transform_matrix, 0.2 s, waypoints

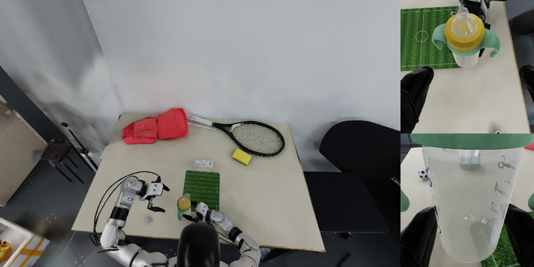R 278 76 43, 24 97 -9, 97 -24 0, 59. L 271 163 176, -2 -74 -67, -100 5 -2, 81. Camera -45 6 1042, 63 2 -78, 6 -100 2
right matrix: 0.024 0.971 0.237 0.278 0.086 -0.238 0.968 0.076 0.996 -0.003 -0.089 0.043; gripper: 0.059
left matrix: -0.054 -0.998 -0.024 0.271 -0.671 0.054 -0.739 0.163 0.739 -0.024 -0.673 0.176; gripper: 0.081

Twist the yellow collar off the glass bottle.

right matrix: 0.023 0.991 0.128 0.276 0.061 -0.130 0.990 0.045 0.998 -0.015 -0.064 0.049; gripper: 0.018
left matrix: -0.126 -0.984 -0.126 0.272 -0.691 0.179 -0.701 0.130 0.712 -0.001 -0.702 0.173
